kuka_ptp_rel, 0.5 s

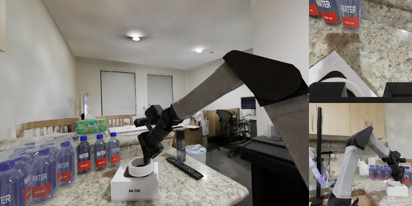R joints -1 109 79 -12 -1 -2, 498 -10 84, 73 0 -68, 1 -100 1, 13. Camera 108 322 323, 71 -70 2, -70 -71 -3

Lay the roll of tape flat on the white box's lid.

PTP_REL {A1 0.03, A2 0.02, A3 -0.17, A4 0.35, A5 0.03, A6 0.01}
GRIP(0.0)
